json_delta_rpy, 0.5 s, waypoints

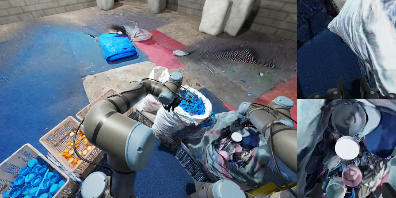R 378 -616 800, 0 0 -100, -43 -90 0, 87. L 498 -81 846, 4 -5 -100, 38 -92 6, 28. Camera -91 61 1606, 67 3 -74, 5 -100 1

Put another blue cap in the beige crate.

{"right": {"position": {"x": 0.0, "y": 0.0, "z": -0.1}}, "left": {"position": {"x": 49.0, "y": -206.4, "z": 0.1}, "rotation": {"roll": -0.1, "pitch": -0.8, "yaw": -7.5}}}
